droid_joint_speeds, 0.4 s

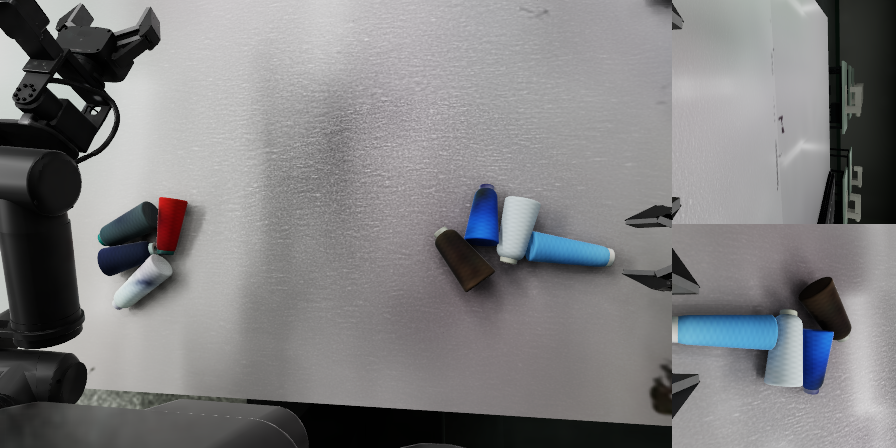R joints 41 -55 -29 -82 -8 -27 80, 209 -491 95, 8 58 -81, 99 -13 0, 60. L joints -2 11 -2 -116 10 39 -3, 560 214 203, 95 -16 -28, -16 -99 0, 107. Camera 150 -199 698, 16 17 -97, 1 -98 -17

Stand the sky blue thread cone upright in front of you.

[-0.10, 0.09, 0.23, -0.03, 0.17, 0.05, -0.21, 0.45, 0.00, 0.00, 0.00, 0.00, 0.00, 0.00, 0.00, 0.00]
